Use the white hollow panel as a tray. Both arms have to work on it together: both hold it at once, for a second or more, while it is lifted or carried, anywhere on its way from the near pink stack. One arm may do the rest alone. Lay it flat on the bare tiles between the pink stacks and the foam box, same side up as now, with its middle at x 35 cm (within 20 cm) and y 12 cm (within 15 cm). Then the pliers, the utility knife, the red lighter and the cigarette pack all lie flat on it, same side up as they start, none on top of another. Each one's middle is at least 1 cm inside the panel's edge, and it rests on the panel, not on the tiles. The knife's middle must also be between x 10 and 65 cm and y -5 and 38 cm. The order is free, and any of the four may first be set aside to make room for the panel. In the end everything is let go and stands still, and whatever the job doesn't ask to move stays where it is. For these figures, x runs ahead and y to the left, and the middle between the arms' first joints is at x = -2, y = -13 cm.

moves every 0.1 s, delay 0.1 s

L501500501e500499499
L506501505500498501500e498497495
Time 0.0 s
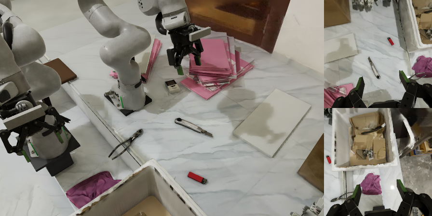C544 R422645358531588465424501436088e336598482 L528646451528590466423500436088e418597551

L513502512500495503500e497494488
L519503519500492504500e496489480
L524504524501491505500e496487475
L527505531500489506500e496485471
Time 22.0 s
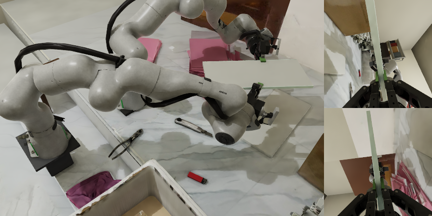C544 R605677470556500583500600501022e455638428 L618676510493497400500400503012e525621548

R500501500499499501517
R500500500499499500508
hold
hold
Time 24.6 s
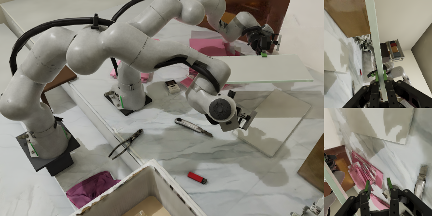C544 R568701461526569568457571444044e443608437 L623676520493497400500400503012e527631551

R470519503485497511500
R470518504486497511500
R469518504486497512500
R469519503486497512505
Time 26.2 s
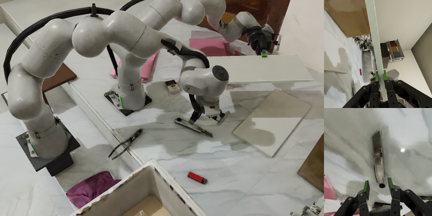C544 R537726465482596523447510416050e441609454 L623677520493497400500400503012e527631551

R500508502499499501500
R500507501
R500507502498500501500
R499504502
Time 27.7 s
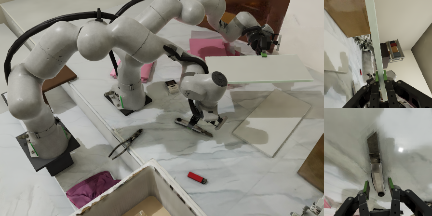C544 R536734464480596521447508416050e444613455 L623677520493497400500400503012e527631551

R499508502
R500509501
R500507502
R501505502
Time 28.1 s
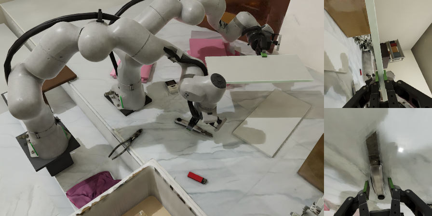C544 R535737465480596521447507416050e444613455 L623677520493497400500400503012e527631551

R501502501500500499460
R501500501500500499460
R500500501501500500460
R500500501501500500463
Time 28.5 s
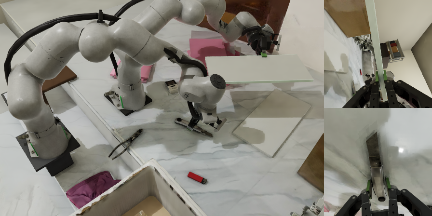C544 R535737465480596521447508416030e444614455 L623677520493497400500400503012e527631551

R500500501501500500470
R500500501500500500470
R500500501500500500470
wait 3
R500485500
R500470500
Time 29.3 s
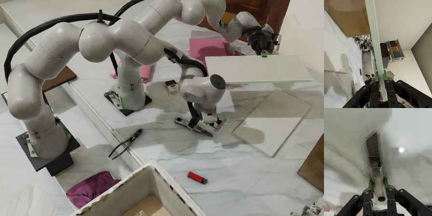C544 R535737465480596522446508416030e444612455 L623677520493497400500400503012e527631551

R499468499
R496471494 L492505490501504500490
R495476491 L484510479502507499490
R492475483 L479513473503508499490
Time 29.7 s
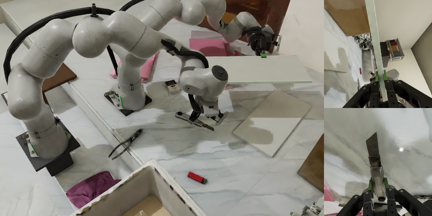C544 R535724464480596522447508416030e440607453 L620678516487498401500400502012e527630550

R489478477 L479512475503507499490
R487489471 L478511478503507499490
R487491472 L479513476503507498490
R488489473 L480513475503507498490
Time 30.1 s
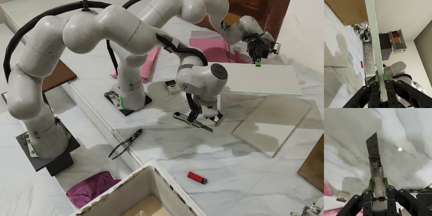C544 R531718454480596522446508416030e436601449 L611683506477502403498400499012e528625545

R488488472 L479513476504508499490
R488490471 L479512477503508499490
R487490472 L479513477503508498490
R487488473 L479513476503507498490
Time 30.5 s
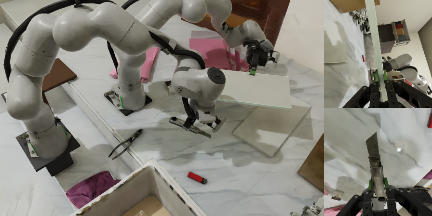C544 R526713442480596522446508416030e433596445 L603688496466506406496400495012e529621540

R487488472 L479512476503507499490
R487488472 L479512476503507499490
R487489472 L479513477503508498490
R487489473 L479513477503508498490
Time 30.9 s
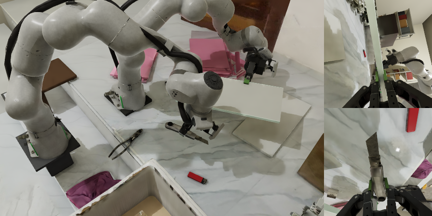C544 R522709431480596522446508416030e429592441 L594693486456510411493401492012e529618535

R487489472 L479511476503508499490
R487489472 L479512476503508499490
R488488472 L479512477503508498490
R492493484 L479512477503507498490
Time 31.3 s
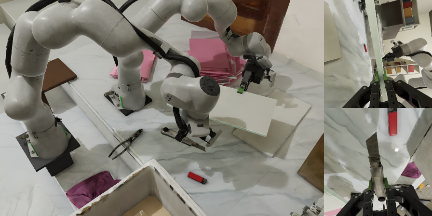C544 R517705419481596522446508416030e426589438 L586697475446515417491401488012e530615530

R496498495 L478512477503507498490
R499501503 L478513477503508498490
L479512477504508498490
L480512477503508499490
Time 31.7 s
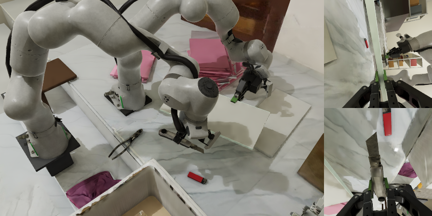C544 R516704418480596522447508416030e425588437 L579701467439519423488402486012e530613524

L479512477503508499490
L479513479503508498490
L481514480503508498490
L484514484502507498490
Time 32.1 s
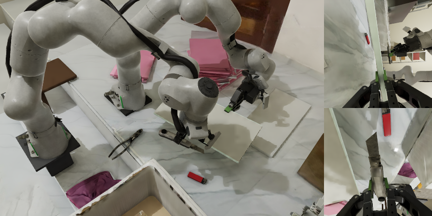C544 R516704418480596522447508416030e425588437 L570707456430524432484403483012e531612518

L488517487502506499490
L492522492501503499490
L494523495
L498525499
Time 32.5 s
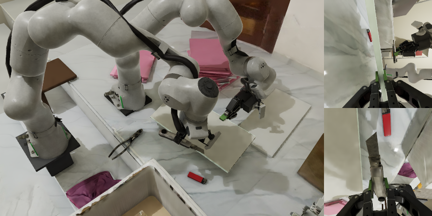C544 R516704418480596522447508416030e425588437 L566715452427525436482403482012e532615515

L499525501
L501524501501501498490
L501522501503501497490
L501518502506501494490
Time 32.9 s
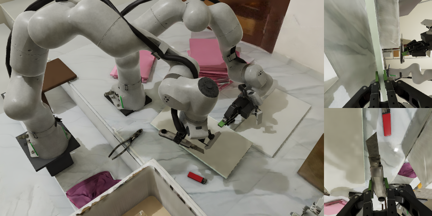C544 R516704418480596522447508416030e425588437 L566724452428527436481404480012e534618514

L501519503508501492490
L501520503510501489490e492484495
L500521503511501488490e491482494
L502515505509500491517
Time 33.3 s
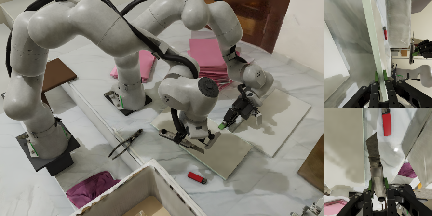C544 R516704418480596522447508416030e425588437 L567729452431540440472409471015e533615512

L504507508506500494516
L511504514503501497515
L513499515501501499508
L512488513
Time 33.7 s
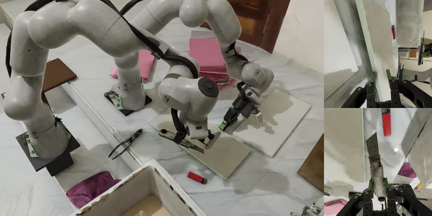C544 R516704418480596522447508416030e425588437 L571730456435549442466413465031e531611512

L507483509
L502485504
L501489503
L499492503
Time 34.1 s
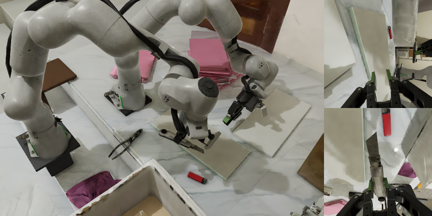C544 R516704418480596522447508416030e425588437 L573724458434549443466413465031e530610513

L500490503
L500490502
L499494501
L499496501
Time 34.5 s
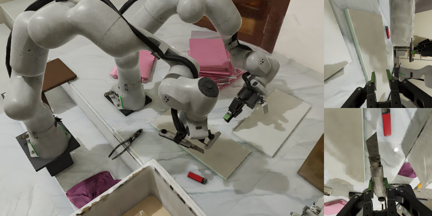C544 R516704418480596522447508416030e425588437 L573719459434549443466413465031e528607513

L500495501
L500495501
L500496501
hold
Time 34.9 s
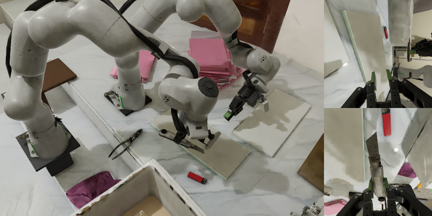C544 R516704418480596522447508416030e425588437 L573716459434549443466413465031e527606513

hold
L499502500
L499502500
L500502501
L500501501
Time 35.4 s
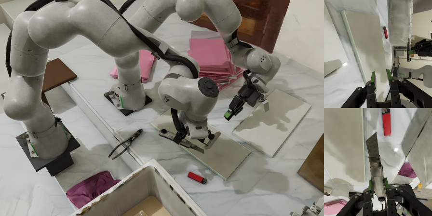C544 R516704418480596522447508416030e425588437 L573716459434549443466413465031e527606513

hold
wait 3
R504507511500503500490 L491501512504503497500
R509515522500506500490 L483502523509507495500
R512521530500507499490 L477501529511508494507
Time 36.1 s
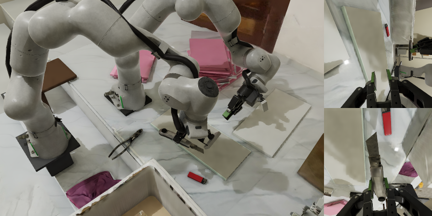C544 R517706422481595523443508418030e426589438 L570717464433555449461417461031e525603513

R512522528500507499490 L478501526511507494507
R511519526500507499490 L478504527511507494509
R511518526500508500490 L478503527511507494500
R511520528500508500490 L479502526511507494507
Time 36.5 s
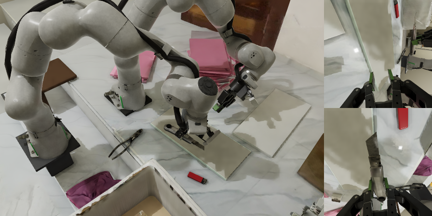C544 R521713432483596524436507424030e429592441 L562718474434566464451426454040e517594511

R512519527501507499490 L479503527511507494500
R510521522501506499490 L479502527511507495507
R508524518500505499490 L479501527510507495500
R505529510 L480502527510507494507
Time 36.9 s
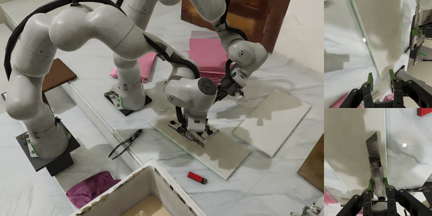C544 R524723443486596525428508431030e434597444 L553718486437576485439439449049e506586508

R504531505 L479503527511507494500
R502525500 L478502527511507494506
R503519499 L479502527511507494500
R502508501 L480502528511507494506
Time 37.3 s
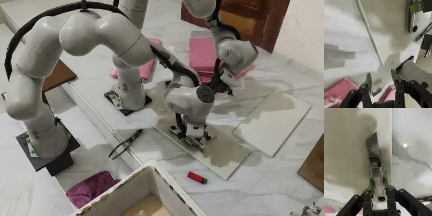C544 R525733444486596525428507431030e437601446 L544719498443582503429453448056e497580507

R502503501 L479502528511507494500
L480502527511507494507
L479501527511507494500
L480501527511507494507
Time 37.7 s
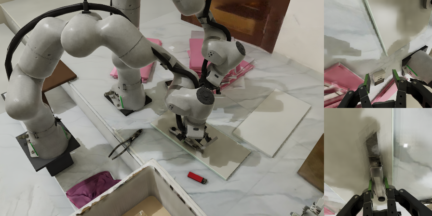C544 R525734444486596525428507431030e438602446 L537719508450584520421466450062e488576507

L480501527511507494500
R500501500501500500516 L480502528511507494507
R500501500501500500516 L480502528511507494500
R500501500500500500516 L480501527510507493506
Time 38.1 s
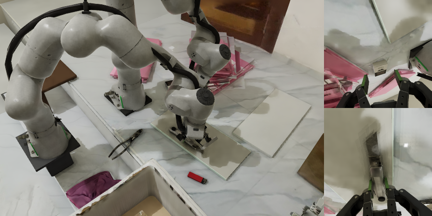C544 R525734444486596526428508431037e438602445 L527720521462583541413482455071e477573507

R500501501500500500509 L481501527510507494500
L488500517506504496500
L492506513505503497500
L494508513506503497500
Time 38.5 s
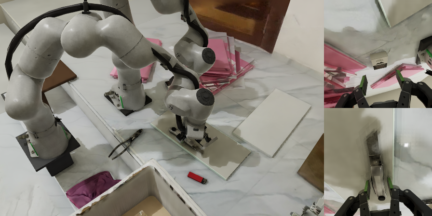C544 R525734444486596526428508431046e438602445 L522720528470580552409492460074e470572507

L491510514506503497500
L496511508503502498500
L500510506502501498500
L500510505
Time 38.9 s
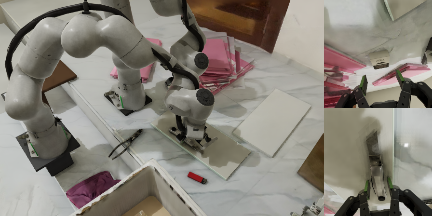C544 R525734444486596526428508431046e438602445 L519724533475578557407497463074e473572507

L499508504502501499500
L500506504
L499508503
L500508503501500499500
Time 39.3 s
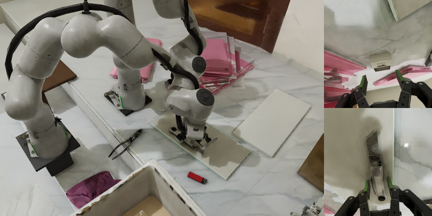C544 R525734444486596526428508431046e438602445 L519727534476577559407499464074e476573507

L501506504
L501503502
hold
hold
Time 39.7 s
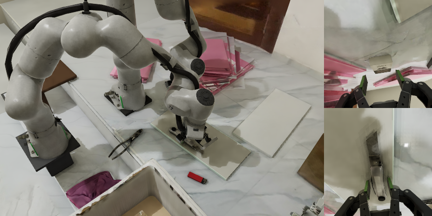C544 R525734444486596526428508431046e438601445 L518729535477577560406500465074e480574508

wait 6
R500485499 L497506502500501500500
R500470499 L493512504
R498466499 L492513504500501500500
R499476491498498500500 L496513505
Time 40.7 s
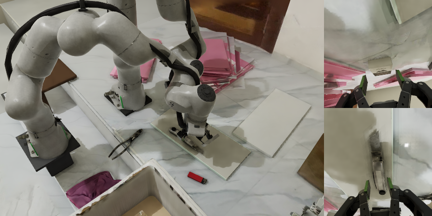C544 R526724444487596526428509432046e436599444 L516733536477577560406499465074e484575509

R501487482497497499500 L499514506
R504491473496496498500 L499512504
R505493468496495497500 L500505502
R505498466495494497500 L502498500
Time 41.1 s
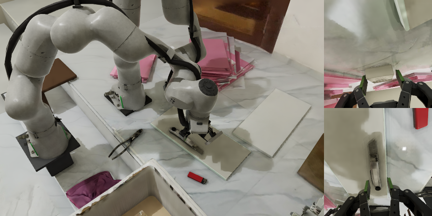C544 R528721434489597520432507427046e434596443 L516737538478577560406500466074e489577510

R507500467495494497500 L500497500
R507500468495494497500
R507499467496494497500
R506499466496494497500 L499499500500500500460
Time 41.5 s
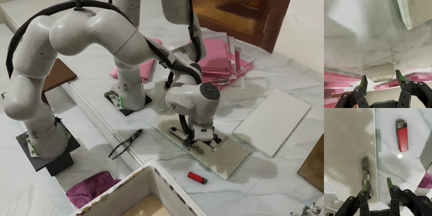C544 R531721420492599513439505421046e435597440 L516736538478577560406500466074e489577510

R506499467496494497500 L499500499500500500460
R507499467495495497500 L500500499500500500460
R507499467495495497500 L500500500500500500460
R507500468495494497500 L500500500500500500460
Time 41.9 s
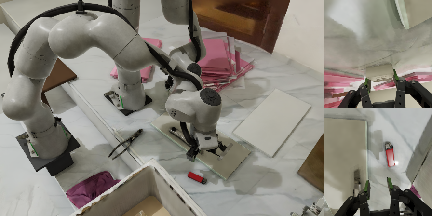C544 R534720406496600506445503417046e436598437 L516736537478577560406500466056e489576510

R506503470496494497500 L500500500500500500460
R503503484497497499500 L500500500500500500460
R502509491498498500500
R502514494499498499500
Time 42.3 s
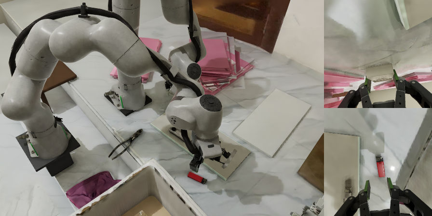C544 R535721398498600502449501414046e437600435 L516736537478577560406500466056e489576510

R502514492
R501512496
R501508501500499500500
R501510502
